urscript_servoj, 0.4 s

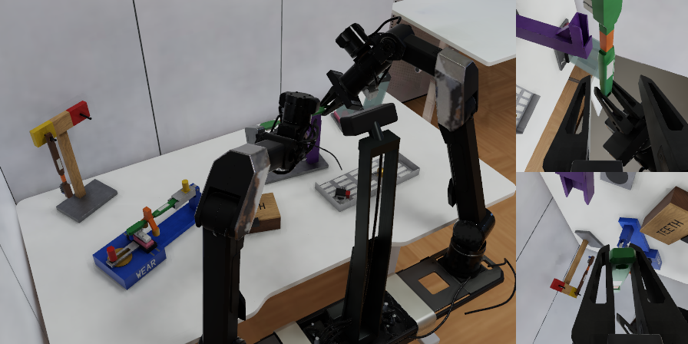R joints 21 110 -122 66 19 114, 356 -134 223, 36 50 -79, -92 5 -39, 16. L joints -56 102 -80 -3 23 -106, 327 -31 243, 79 -51 -34, 37 -5 93, 38. Camera -504 504 922, 68 -36 -65, -48 -88 -1
servoj([0.3693, 1.9197, -2.1235, 1.1509, 0.3371, 1.9876]) # right
rq_move(213) # right
servoj([-0.9792, 1.7722, -1.3887, -0.0584, 0.4002, -1.8521]) # left
rq_move(155) # left

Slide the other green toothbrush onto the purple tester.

servoj([0.3737, 1.9197, -2.1235, 1.1509, 0.3371, 1.9924]) # right
rq_move(255) # right
servoj([-0.9525, 1.8291, -1.4069, -0.1019, 0.3580, -1.8689]) # left
rq_move(152) # left
